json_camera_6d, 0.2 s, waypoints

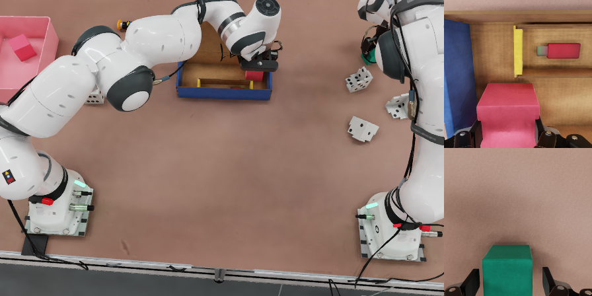R 581 -365 1394, -1 40 92, 94 -32 15, 73. L 121 -301 1339, -2 26 96, -100 -3 -1, 56. Camera 1166, 2 -39 -92
{"right": {"position": [0.581, -0.365, 1.394], "rotation": [-0.351, -0.860, 0.372, 0.937, -0.318, 0.149], "gripper": 0.073}, "left": {"position": [0.121, -0.301, 1.339], "rotation": [-0.030, 0.964, -0.264, -0.999, -0.034, -0.010], "gripper": 0.056}}

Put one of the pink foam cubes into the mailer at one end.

{"right": {"position": [0.581, -0.364, 1.390], "rotation": [-0.348, -0.861, 0.371, 0.937, -0.315, 0.148], "gripper": 0.073}, "left": {"position": [0.124, -0.305, 1.339], "rotation": [-0.029, 0.965, -0.260, -1.000, -0.031, -0.004], "gripper": 0.016}}
